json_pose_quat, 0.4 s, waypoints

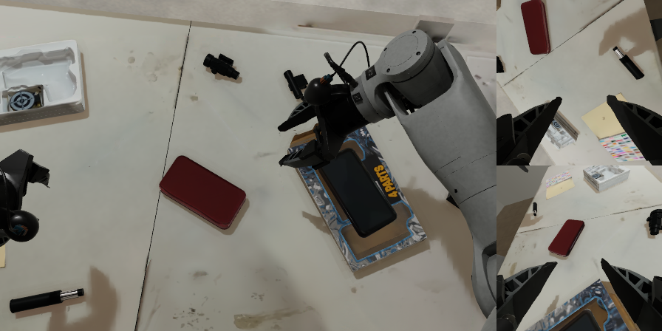R 445 -116 107, -10 68 -73, 96 -13 -25, 81. L 319 275 168, 26 -8 -96, -81 52 -26, 82. Camera 85 -14 865, 39 -5 -92, -3 -100 4
{"right": {"position": [0.445, -0.116, 0.107], "rotation": [0.319, -0.729, -0.576, -0.187], "gripper": 0.081}, "left": {"position": [0.319, 0.275, 0.168], "rotation": [0.095, -0.478, 0.868, -0.097], "gripper": 0.082}}

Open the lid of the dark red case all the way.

{"right": {"position": [0.407, -0.008, 0.079], "rotation": [0.341, -0.704, -0.599, -0.171], "gripper": 0.082}}
